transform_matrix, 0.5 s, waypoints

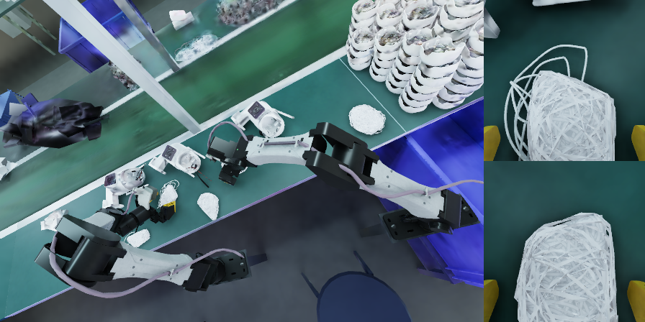R 341 185 14, 31 39 -87, 79 -61 1, 93. L 295 488 22, 57 -46 -68, -64 -76 -2, 93. Camera 6 6 719, 43 18 -89, -22 -93 -29
right matrix: 0.530 0.789 0.312 0.341 0.685 -0.615 0.390 0.185 0.499 0.007 -0.866 0.014; gripper: 0.093
left matrix: 0.511 -0.644 0.569 0.295 -0.451 -0.765 -0.460 0.488 0.732 -0.021 -0.681 0.022; gripper: 0.093

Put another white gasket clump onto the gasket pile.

right matrix: 0.533 0.784 0.319 0.342 0.679 -0.621 0.392 0.185 0.505 0.008 -0.863 0.007; gripper: 0.094
left matrix: 0.513 -0.648 0.563 0.295 -0.424 -0.762 -0.490 0.483 0.746 0.012 -0.666 0.010; gripper: 0.094
